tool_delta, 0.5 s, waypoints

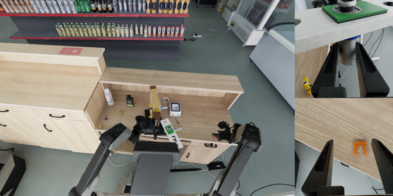R 509 928 454, -24 74 63, 93 -1 36, 48. L 119 758 377, 99 -2 -12, -12 1 -99, 20. Camera 1013, 0 76 65, 100 0 0

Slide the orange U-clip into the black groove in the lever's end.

R463524519499503501493 L500500500500500500480
